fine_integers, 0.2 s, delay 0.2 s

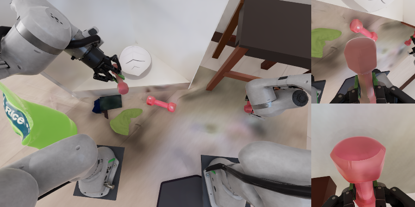R 450 -565 28, 38 -8 -92, 23 97 1, 34. L 358 211 341, -13 -53 -84, 51 -76 41, 27. Camera 63 7 824, 36 6 -93, 9 -100 -3
44988,-56522,2798,3147,27254,-565,3436,35781,21082,34066,25268,6416,-3626,2663

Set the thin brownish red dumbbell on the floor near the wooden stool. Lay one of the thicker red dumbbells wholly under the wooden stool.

44976,-56514,2751,3126,27240,-608,514,35819,21099,34098,25263,6420,-3642,2
